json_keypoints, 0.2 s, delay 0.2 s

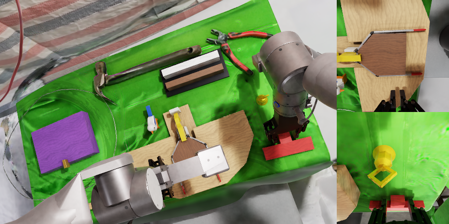R 284 -233 19, -40 3 -91, -5 -100 -1, 39. L 275 51 74, 0 0 -100, -100 -3 0, 8. Camera 278 -105 713, 21 16 -96, -29 -93 -22
{"right": {"points": [332.6, -236.3, 128.8, 285.5, -203.5, 19.3, 282.4, -262.8, 18.9]}, "left": {"points": [275.3, 50.8, 194.4, 261.2, 50.5, 74.4, 288.8, 51.4, 74.3]}}

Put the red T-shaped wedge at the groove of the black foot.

{"right": {"points": [331.6, -235.3, 128.1, 284.7, -202.3, 18.5, 281.5, -262.0, 18.3]}, "left": {"points": [275.3, 50.8, 194.4, 260.9, 50.5, 74.4, 289.1, 51.4, 74.3]}}
